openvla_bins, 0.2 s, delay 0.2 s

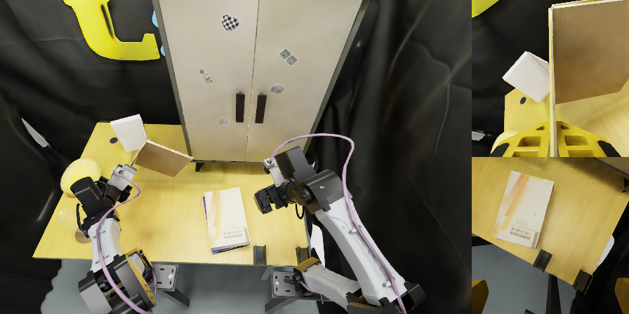R 118 107 742, -21 18 96, 89 -36 26, 94. L -384 59 873, 6 -55 83, 81 51 28, 2. Camera 1123, 2 -57 -82

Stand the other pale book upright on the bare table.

128 128 128 128 128 128 255 126 136 140 124 140 120 0
